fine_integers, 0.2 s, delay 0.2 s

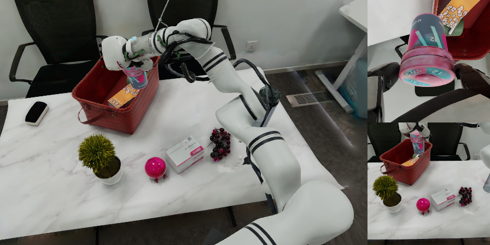R 591 -256 324, 22 -70 -68, 95 32 -1, 74, tips 46 39 153, 45 139 164, 17 89 88, 0 92 82, -18 95 79. Camera 117 220 849, 31 -53 -79, -86 -51 0
59142,-25615,32438,14024,19617,-6256,7374,4646,3882,15298,4532,13872,16413,1724,8873,8772,-7,9175,8196,-1827,9525,7865

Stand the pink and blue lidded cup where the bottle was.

48353,-31385,25879,13202,20879,-5734,3065,4646,3879,15297,4533,13876,16413,1724,8873,8769,-7,9175,8195,-1826,9525,7864
